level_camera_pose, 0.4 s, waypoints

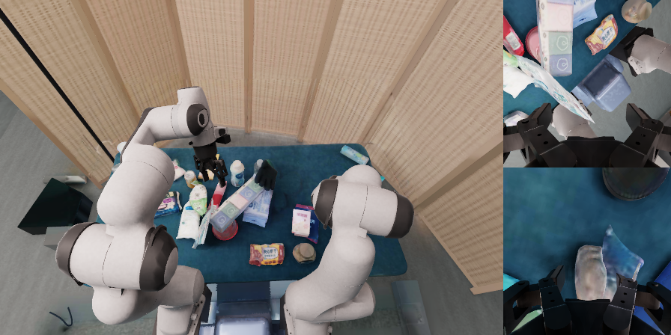R 421 1184 463, 1 100 0, -93 1 -37, 55. L -117 830 463, 18 84 -51, 72 -47 -51, 85. Camera 1210, 2 84 54, 100 -2 0
R605796366501600500407501463055 L471707366518584449572453449085

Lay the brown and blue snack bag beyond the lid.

R602777365500600500407500463085
